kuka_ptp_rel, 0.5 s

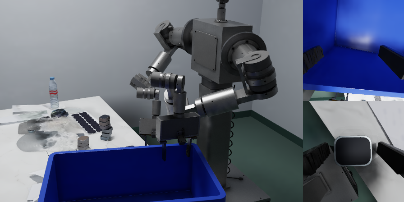R joints 142 -97 -145 -62 32 82 7, 354 106 23, 20 38 -90, 88 -48 0, 80. L joints 24 98 -116 -101 68 143 -40, 420 535 228, 3 -1 -100, 100 2 3, 96. Camera 939 1677 911, -32 -88 -34, -94 34 0

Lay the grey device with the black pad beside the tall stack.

R: PTP_REL {A1 0.72, A2 0.04, A3 0.72, A4 -1.70, A5 0.16, A6 2.13, A7 0.46}
R: GRIP(43.6)
